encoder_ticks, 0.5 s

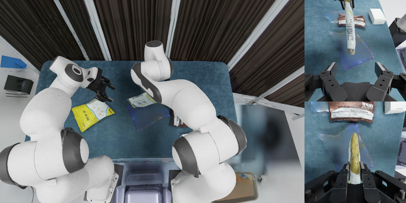R joints 24 12 2 -111 4 107 60, 471 -9 227, -28 -5 -96, -95 -14 28, 17. L joints 31 -5 -15 -136 -41 105 74, 431 224 246, -9 -67 -74, -98 -6 18, 75. Camera 46 -21 1168, 37 2 -93, 9 -100 2
2319,2181,2069,785,2095,3265,2732,17,2403,1989,1879,504,1577,3247,2894,75

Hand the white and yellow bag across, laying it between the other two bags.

2315,2147,2071,746,2127,3293,2742,17,2342,1990,1823,459,1486,3348,2851,75
